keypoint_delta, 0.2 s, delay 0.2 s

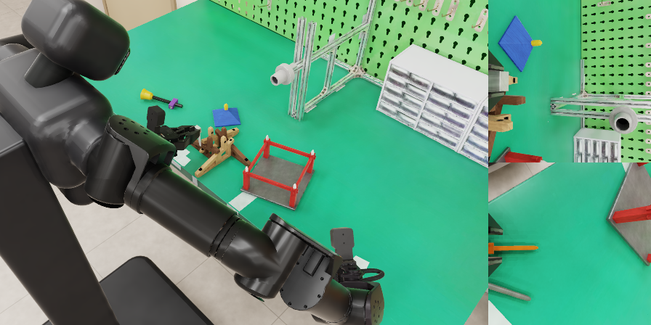R 233 1037 604, -8 71 70, 99 0 10, 22. L -154 934 1030, 70 22 68, 69 1 -72, 19. Camera 1057, 1 72 69, 100 -1 0

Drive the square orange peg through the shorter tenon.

R500500500523501502478501498 L500500500487499514514500486
